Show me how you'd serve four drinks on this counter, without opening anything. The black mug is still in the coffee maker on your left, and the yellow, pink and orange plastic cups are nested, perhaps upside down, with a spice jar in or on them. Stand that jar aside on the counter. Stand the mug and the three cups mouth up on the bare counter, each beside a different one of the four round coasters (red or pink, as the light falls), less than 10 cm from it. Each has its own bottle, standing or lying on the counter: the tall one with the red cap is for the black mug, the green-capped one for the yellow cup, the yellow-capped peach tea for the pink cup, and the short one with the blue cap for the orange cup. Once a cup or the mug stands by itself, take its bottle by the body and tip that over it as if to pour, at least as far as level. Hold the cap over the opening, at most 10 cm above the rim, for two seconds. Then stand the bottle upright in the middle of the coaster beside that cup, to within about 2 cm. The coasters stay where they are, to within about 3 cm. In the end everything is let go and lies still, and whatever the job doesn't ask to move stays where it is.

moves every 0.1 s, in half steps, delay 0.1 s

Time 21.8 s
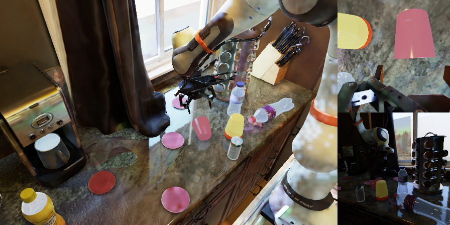C542 R538665436526593476404524489088e582530377

R478518515427492532500
R473510509443492530500
R468502502463494521500
R469494498478496515500
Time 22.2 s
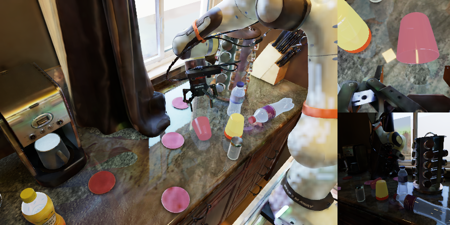C542 R540668439516581443402506481088e580541394

R472490494487496512500
R475488493491498510500
R481488490490498508500
R484490492492500507500
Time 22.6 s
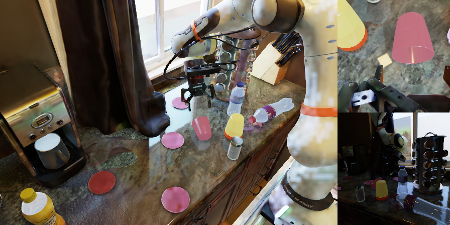C542 R538668439515580441402504480088e580544396

R490494496494500507500
R493498499
hold
hold
